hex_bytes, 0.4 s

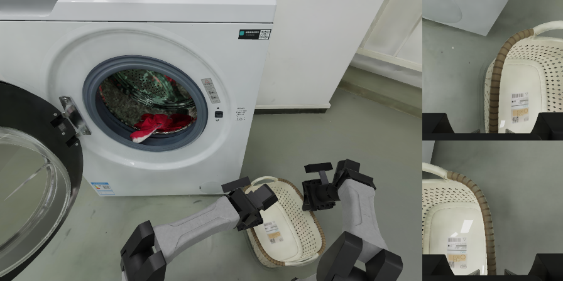R 378 708 332, -21 91 37, 97 13 22, 33. L 153 711 276, 18 89 43, 94 -29 21, 35. Camera 852, 2 73 69, 100 -2 0

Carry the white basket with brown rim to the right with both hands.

8637D55F580D80D80C0208738386058068057E701A
